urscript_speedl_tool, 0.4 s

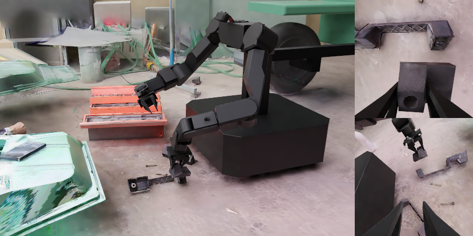R -123 638 1860, 43 46 -78, -87 44 -22, 29. L -6 795 1533, -17 98 14, 94 12 33, 38. Camera 925, 0 34 94, 100 0 0

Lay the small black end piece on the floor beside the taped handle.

speedl(in_tool([0.000, 0.000, 0.000, 0.00, 0.00, 0.00]), a=5) # right
rq_move(179) # right
speedl(in_tool([-0.063, 0.017, 0.087, 0.00, 0.00, -0.04]), a=5) # left
rq_move(255) # left
